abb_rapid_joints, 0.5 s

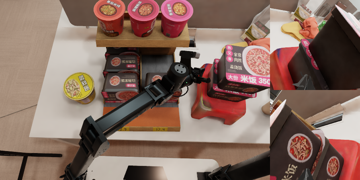R joints -51 115 115 -89 -76 -44, 375 -487 279, 75 61 -27, 29 -66 -69, 0. L joints -49 125 114 -4 5 -36, 410 -213 268, 53 -81 -26, -54 -55 63, 0. Camera 60 46 873, 39 1 -92, 3 -100 0
T_ROB_R: MoveAbsJ [-51.2,114.6,115.4,-89.2,-76.3,-43.9], vmax, fine, tool0;
T_ROB_R: g_MoveTo 0.0;
T_ROB_L: MoveAbsJ [-48.9,124.9,114.3,-3.9,5.4,-36.5], vmax, fine, tool0;
T_ROB_L: g_MoveTo 0.0;

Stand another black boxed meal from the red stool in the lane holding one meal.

T_ROB_L: MoveAbsJ [-47.4,129.2,119.8,-1.5,15.1,-38.6], vmax, fine, tool0;
